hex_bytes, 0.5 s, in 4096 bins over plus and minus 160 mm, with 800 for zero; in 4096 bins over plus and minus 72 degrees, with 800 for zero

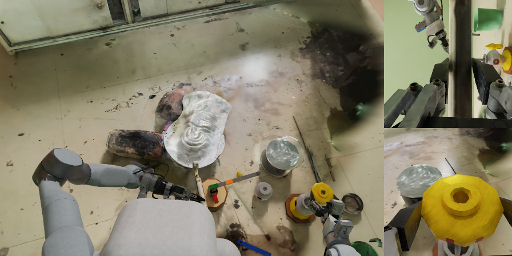R 528 1203 322, 13 51 85, 99 0 -15, 84. L 58 1196 291, 95 0 -32, 0 100 0, 26. Camera 1476, 1 89 45, 100 -2 0

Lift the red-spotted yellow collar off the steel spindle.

6117A33A27707FB849936800800800800800800FFF
